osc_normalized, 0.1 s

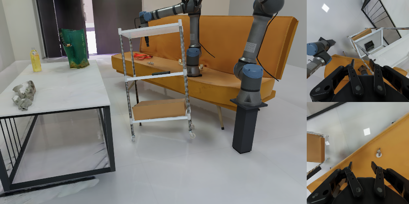R 307 -751 579, -9 16 -98, -26 -96 -13, 65. L 292 93 910, 5 -19 -98, 65 -74 17, 53. Camera 1017 1517 910, -30 -88 -36, -95 32 -1

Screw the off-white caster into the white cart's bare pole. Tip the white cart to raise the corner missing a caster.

[-0.029, -0.120, -0.084, 0.025, 0.060, -0.022, -0.50, -0.021, -0.157, -0.018, 0.039, 0.064, 0.083, -0.19]
